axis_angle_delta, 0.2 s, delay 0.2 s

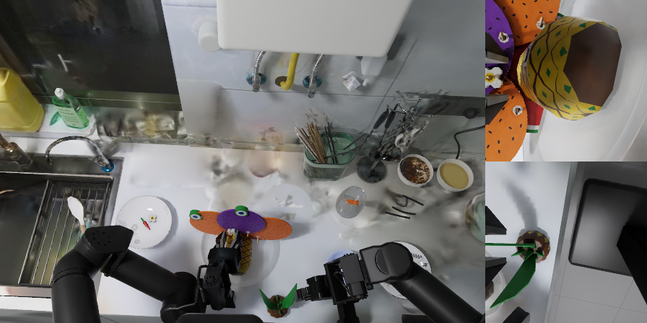R 231 -206 124, -8 42 -90, -19 88 43, 24. L 397 -2 75, 86 -15 -49, 2 97 -26, 34. Camera 52 -26 1252, 45 0 -89, 5 -100 2

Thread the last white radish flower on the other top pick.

right position: 0.0 0.0 0.0; rotation: -0.41 -0.71 -0.58 0.1; gripper: 2.4
left position: -3.7 0.8 1.4; rotation: -0.47 0.66 0.58 3.0; gripper: 3.5
